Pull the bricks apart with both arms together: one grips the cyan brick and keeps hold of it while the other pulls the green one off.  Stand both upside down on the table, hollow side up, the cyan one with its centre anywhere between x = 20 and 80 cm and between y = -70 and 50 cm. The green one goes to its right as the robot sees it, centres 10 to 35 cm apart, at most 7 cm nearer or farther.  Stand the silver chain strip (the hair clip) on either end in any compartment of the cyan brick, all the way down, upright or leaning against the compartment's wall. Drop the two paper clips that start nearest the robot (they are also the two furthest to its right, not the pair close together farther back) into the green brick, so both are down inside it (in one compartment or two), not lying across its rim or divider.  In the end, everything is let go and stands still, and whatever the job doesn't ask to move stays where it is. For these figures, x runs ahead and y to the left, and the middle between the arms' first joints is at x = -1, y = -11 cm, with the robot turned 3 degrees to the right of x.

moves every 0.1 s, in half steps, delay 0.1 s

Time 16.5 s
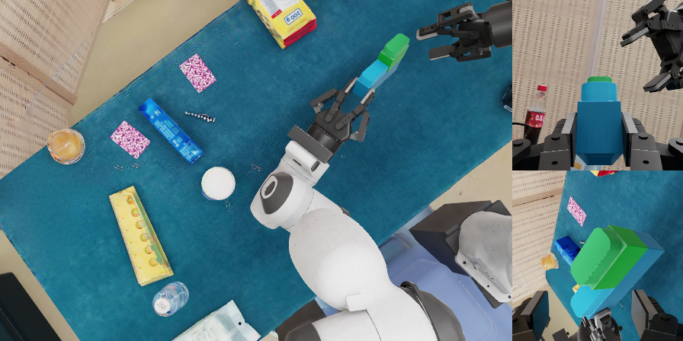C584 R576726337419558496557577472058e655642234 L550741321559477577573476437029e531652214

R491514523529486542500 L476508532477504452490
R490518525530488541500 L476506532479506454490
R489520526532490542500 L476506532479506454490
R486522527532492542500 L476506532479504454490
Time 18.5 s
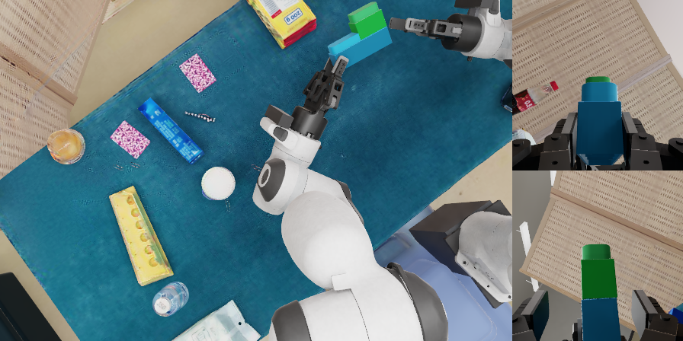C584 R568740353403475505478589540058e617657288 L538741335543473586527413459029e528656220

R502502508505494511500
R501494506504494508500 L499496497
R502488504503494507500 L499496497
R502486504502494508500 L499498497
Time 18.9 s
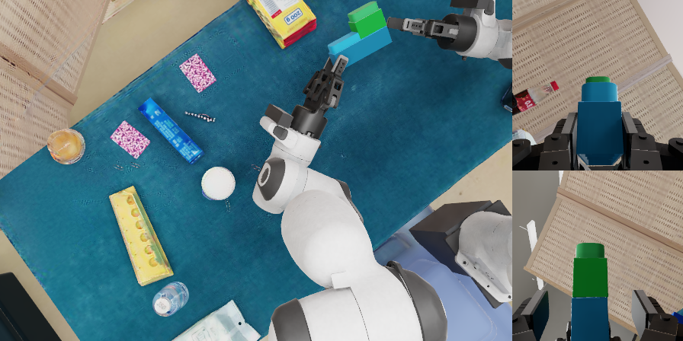C584 R568742354404472504476588542058e615661291 L538742335543473586527413459029e528657220

R503488502500494507500 L499498497
R503492502499496504500 L499498497
L501498496
L501498496
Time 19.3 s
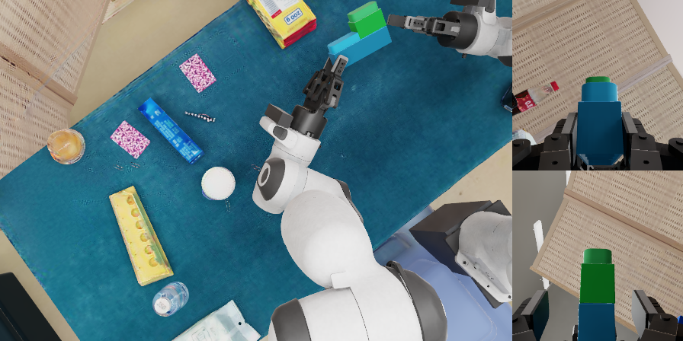C584 R568741355405469502473586543058e615661292 L538742335543473586527413459029e528657220

L501498496
L501498496
L501498496
L501498496
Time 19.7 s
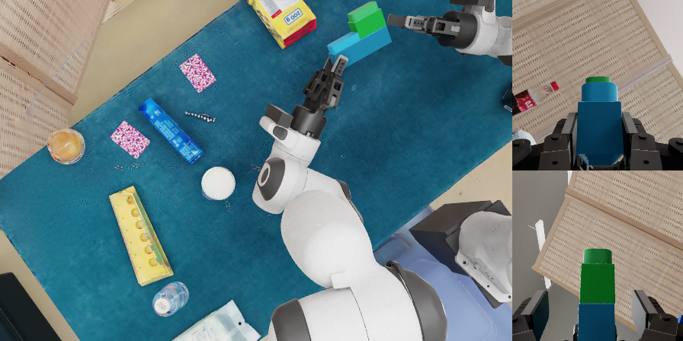C584 R568741355405469502473586542058e615662293 L538742335543473586527413459029e528657220

L501498496
L501498496
hold
hold
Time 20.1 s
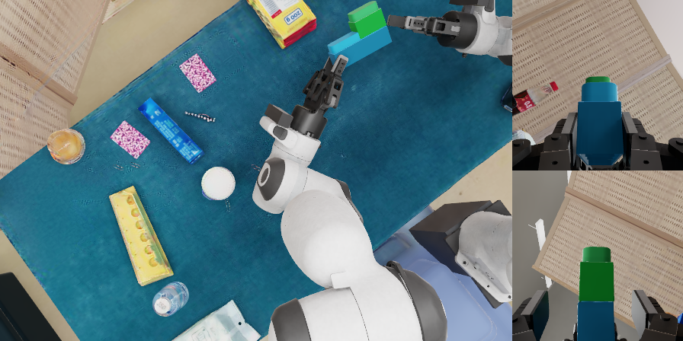C584 R568741355405469501473587542058e615662293 L538741335543472586527413459029e528657220

hold
R481496504
R463492508
R444488510
R432484511498502499500
R430482510
R437480507
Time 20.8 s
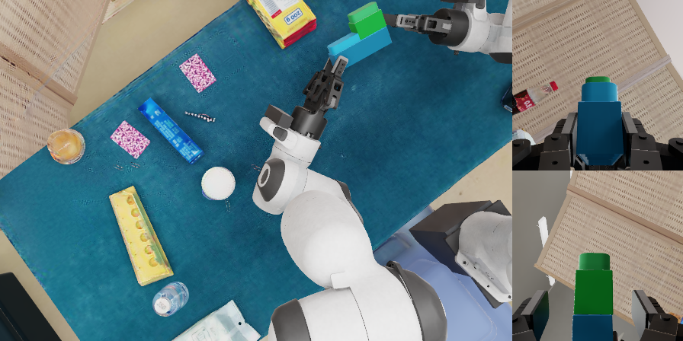C584 R562740355405468499471586541058e614662292 L538741335543472586527413459029e528657220

R449482506498506496500
R458484508498506496500
R473488508498506499500
R481492506498506499500
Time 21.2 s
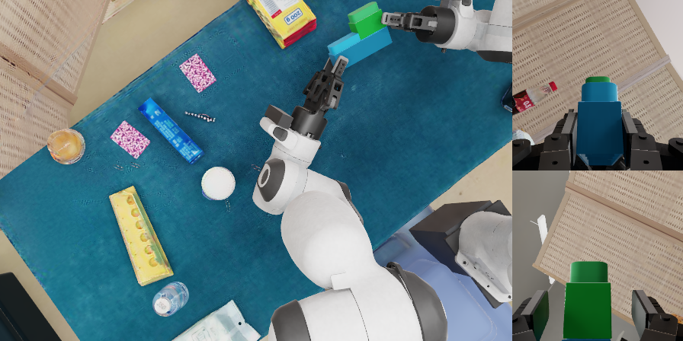C584 R555738355405469499471587541058e613660290 L538741335543472586527413459029e528656220

R488496506498508499500
R491498506499508497500
R491498506499506497460
R489498505499506497460
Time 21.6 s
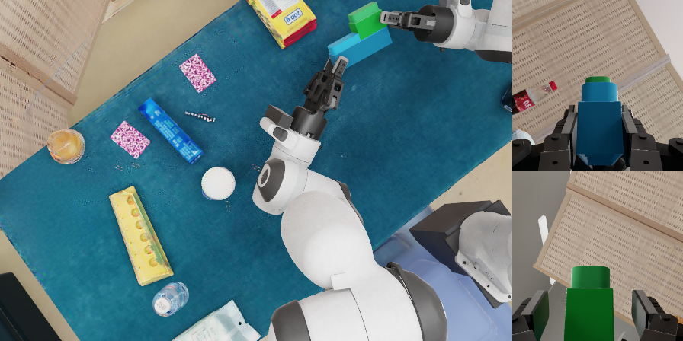C584 R555737356405469499471587541057e613660289 L538741335543472586527413458029e528656220

R489496502498506499460
R491496499498504499460
R496496495498502499465
R501500496498502499470
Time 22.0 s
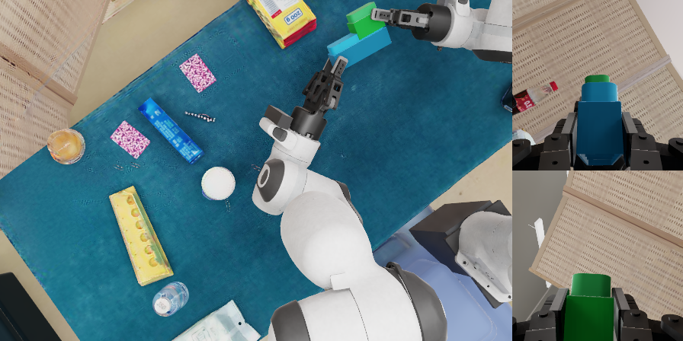C584 R553737357405470501473587541030e612659288 L538741335543472586527413459029e528656220

R497494505499500502470 L503500502
R490486518499500502470 L503500502
R483480527 L503500502
R480476535 L503500502
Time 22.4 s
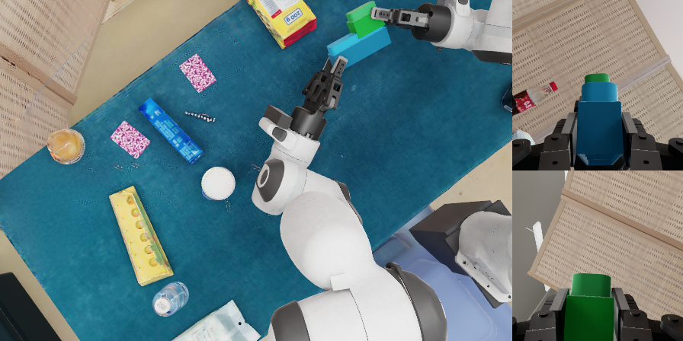C584 R553736357405469503473587541030e613659288 L538741335543472586527413459029e528656219

R484480537494496491490 L503502502
R488484538485492483490 L503502502
R497492532478490472490 L488506489483504503490
R507498522474488467490 L472508478469510506490
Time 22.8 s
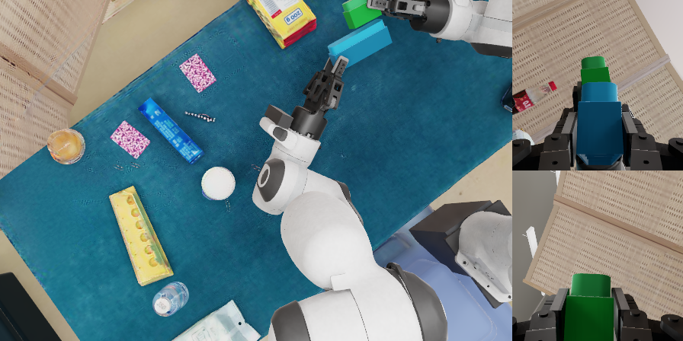C584 R551734362404474504477591535030e614657286 L538741335543473586527413459029e528656219

R515504513472486463490 L457506468457514506490
R518506510472486463490 L443496460451514507490
R517512504470486462490 L446496455449514506490
R516516501469486464490 L454500454448514505490
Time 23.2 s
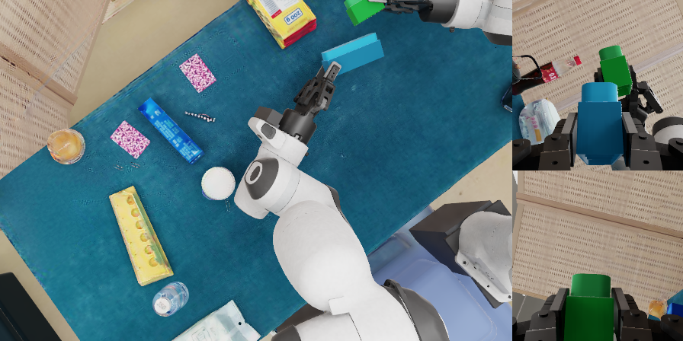C584 R553735364400493502494598517030e617652280 L533744331553496585529407477029e527651211

R515524493469484464490 L466512454448514505490
R516532487470484462490 L476522457448514505490
R518544478470484462490 L483532461447514507490
R519552469469486461490 L488538465447514507490
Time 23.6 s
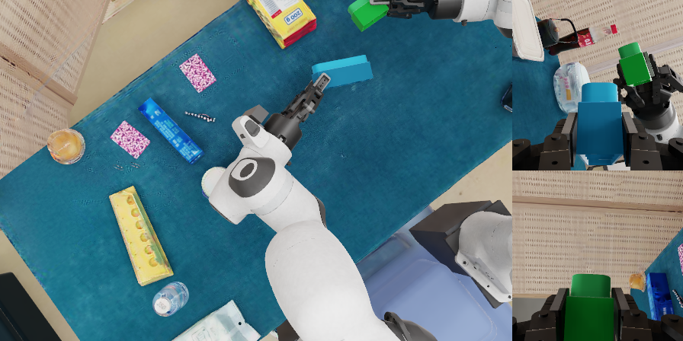C584 R554738362400508497508600502030e620650277 L530746324560517578532405496029e527647204

R520560460469486461490 L491542472448512508490
R520564453469486461490 L492544477448512508490
R522566447469486461490 L496546481448512508490
R524566444469488464490 L500548483447512510490
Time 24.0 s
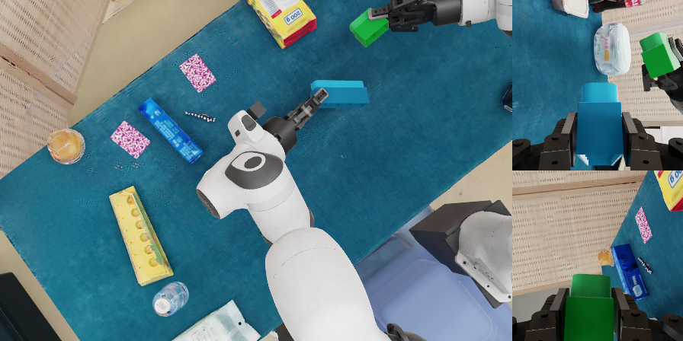C584 R557747357404525489527595486030e620649275 L529753318565539565537409518029e527646201

R526566442469488464490 L500550486447512510490
R527566443467488463490 L499554487447512510490
R529566445467488463490 L498558489447512510490
R528564446467486463490 L495562489446512511490
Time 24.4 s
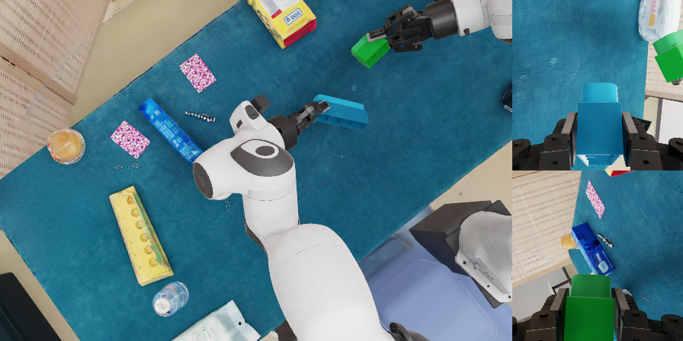C584 R559757348410539479544586472030e619649274 L531759312569556546543418537029e527646202

R528566446469486461490 L497564491446514511490
R528570449469486461490 L498562489447514510490
R528576449467486460490 L500562490447514507490
R528580449467486460490 L498562489447514507490
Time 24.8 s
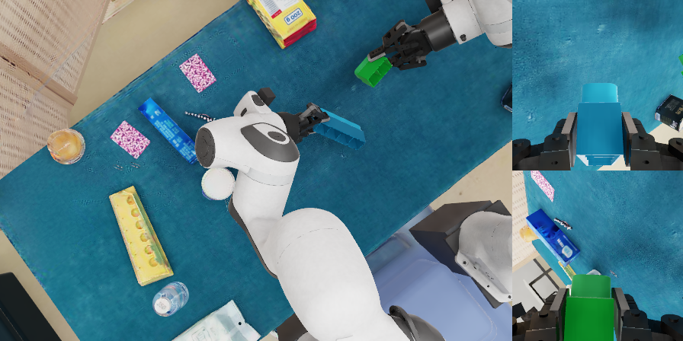C584 R562764339419549467559571462030e618649274 L532767307568570523552432552029e528649207

R530584450465486459490 L498562489445514508490
R529586452465486459490 L498562489445514508490
R529584452465486459490 L498562489444514510490
R529582455465484459490 L498562489444516510490
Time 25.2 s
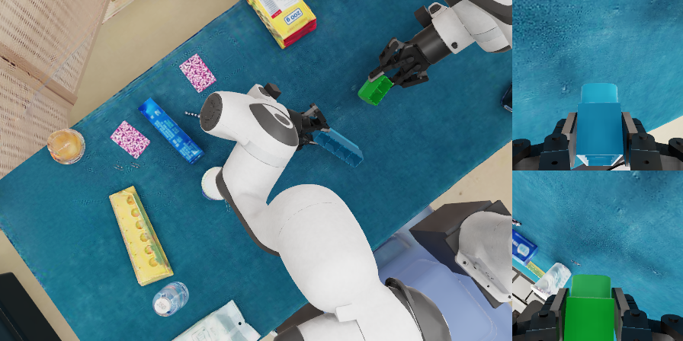C584 R565774330430556456572552454030e614651276 L533775302566575498560450563029e528653215

R528580456465484459490 L498562489444516510490
R527578458464482460490 L498564489446516511490
R527578458461482461490 L497564491446516511490
R527576461463484462490 L496562492449516511490
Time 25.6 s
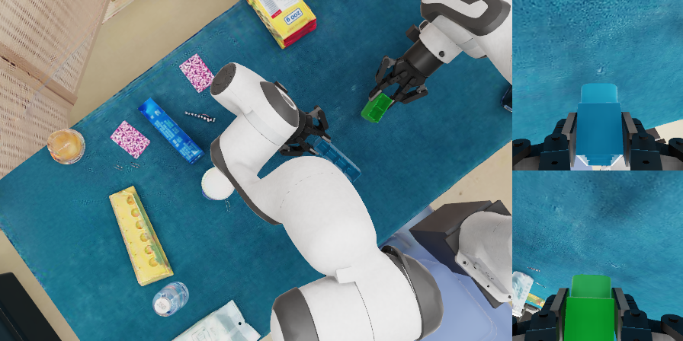C584 R568784322443560444581530450030e608655279 L534782296561574472567470567029e528661225

R525562474472486471490 L496550499460512509490
R522558486476486476490 L494552505465510508490
R519550494479488481490 L495548507470508508490
R517546497481488482490 L495546507473508508490
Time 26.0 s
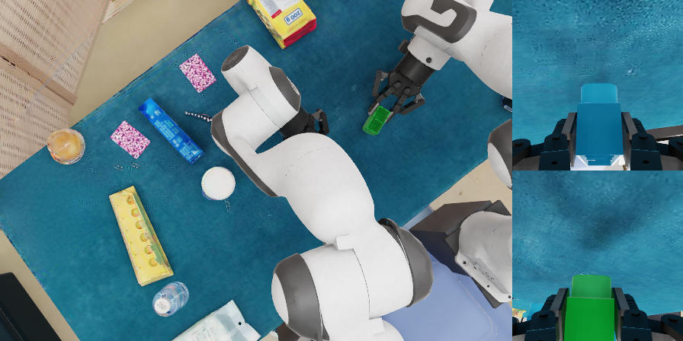C584 R569792316453559435586513450030e601661282 L534788293556568453573485567029e529670234

R517540500483488486490 L496540509475506507490
R516536501485490490490 L498536510481504506490
R517530504487490491490 L496532512485504504490
R515528506489492492490 L498530510486504503490
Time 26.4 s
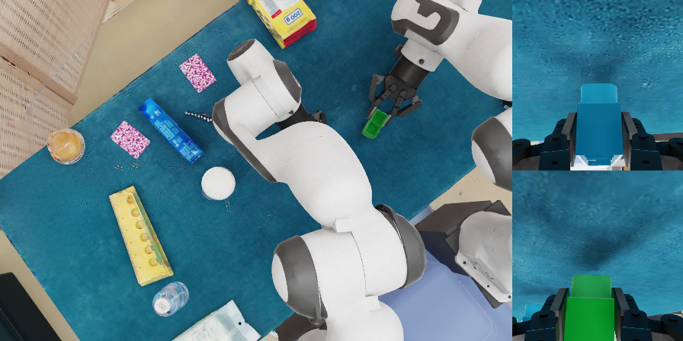C584 R570796315457559431587506451030e598664285 L534793293553565445575494565029e529677239

R514526507487492494490 L498528510486502503490
R514526507487492494490 L499530512488502504490
R514524507489492495490 L499526512489502502490
R515520506491492496490 L499520512492502502490
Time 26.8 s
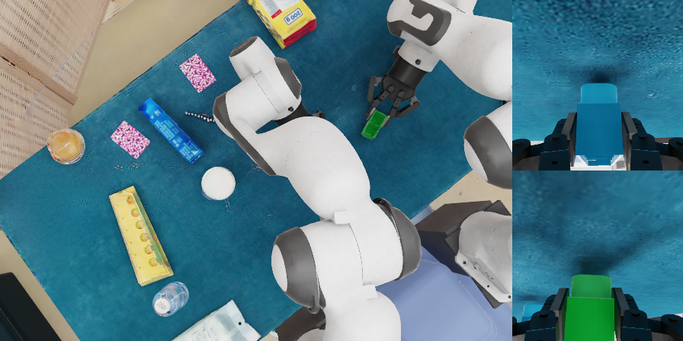C584 R570799315459559430587504452030e596667286 L534796293551562441577498564029e529681241

R515514506491492496490 L500514510493500503490
R515510506490494498490 L500510510
R515510506491494499490 L502508508
R515510506491494499490 L502508508
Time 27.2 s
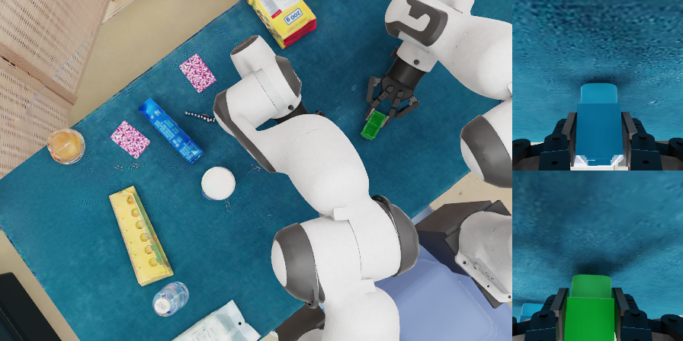C584 R570800315460558429588503452030e596668287 L533797293551562440577499564029e529684243

R514510507492494497490 L501508506
R508508506494496498490 L499508504
R502506504 L499504502
L499504502
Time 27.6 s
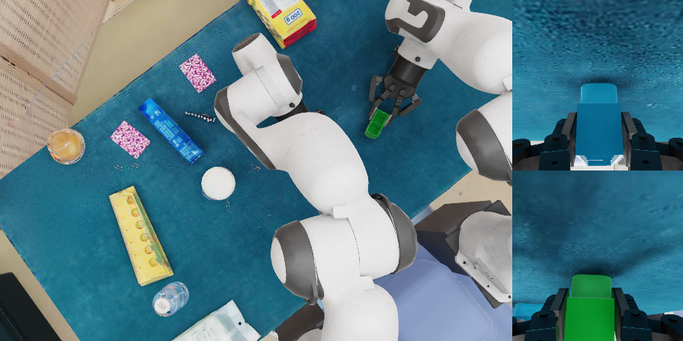C584 R572801316462556427589500454030e595670289 L534798294550561439577501564029e529685243

L499504502
R498496499 L499504502
R500496500 L499504502
R501496498
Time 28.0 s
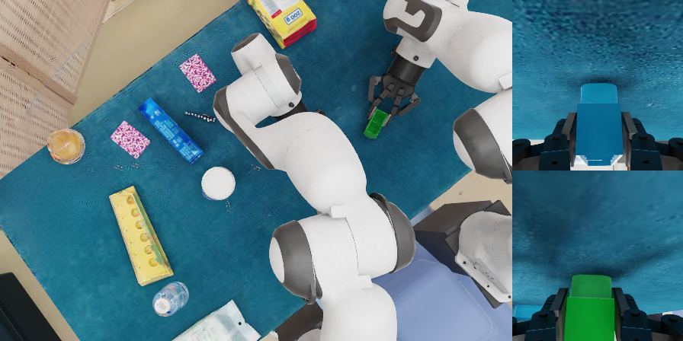C584 R571802316462555426589500454030e595671290 L534798294551561439577501564029e529685244

R501496498
R501496498
R501496498
R501496498
R501496498
R501496498503500499529 L499502502502500501527
R501496498503500499529 L499502502502500501527
R501496498502500501529 L499502502502500501527
R501498498502500501521 L500498500500500500520
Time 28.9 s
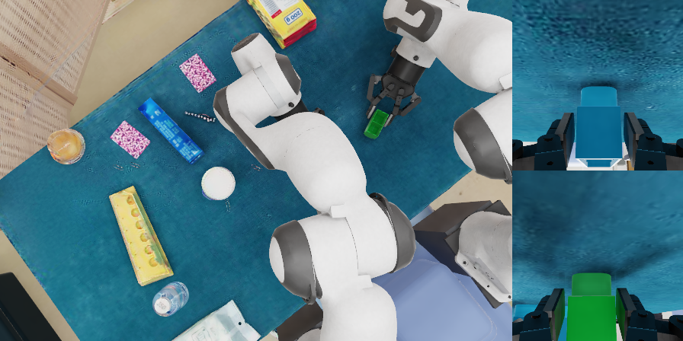C584 R571801316462556426589500455042e595671290 L533799294550561439577501564040e529686244

R507472505501500498512 L499472502499500497511
R511444512 L497448505
R506416519503498499500 L492422504
R499396519505496503500 L487402501498500499500
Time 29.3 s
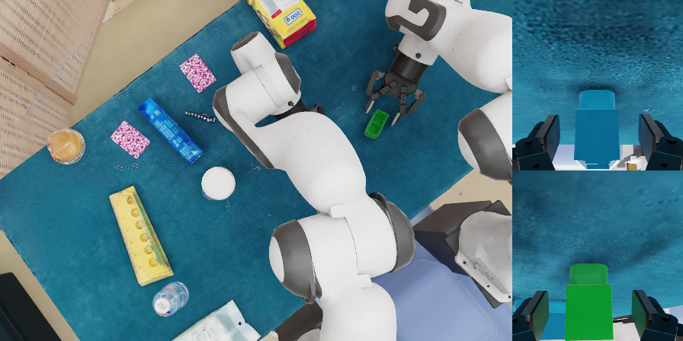C584 R573798317463557426589499455058e596669288 L533798296550562440577500564056e529685243

R475412505510486507500 L469396486501496506500
R454438485516474509500 L451398473505492511500
R452466474514474507500 L455418466504492508500
R442488467517470507500 L451424451506488509500
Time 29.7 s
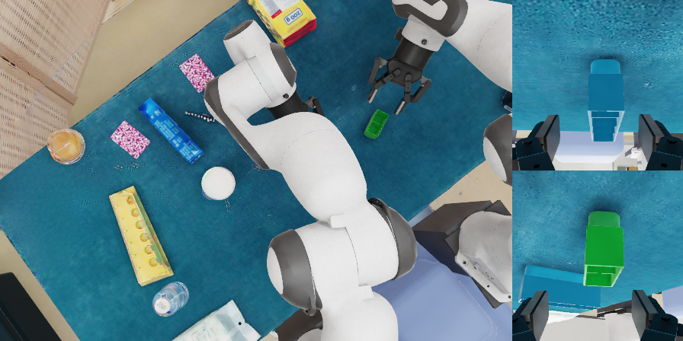C584 R570785320466560427592505461058e601661283 L527787297548565442576502565056e528680240

R440500468520468506500 L448430445506488512500
R452504474519472508500 L459442447508488510500
R451502476520468509500 L456440448509488511500
R448498476522466510500 L454436446510486514500
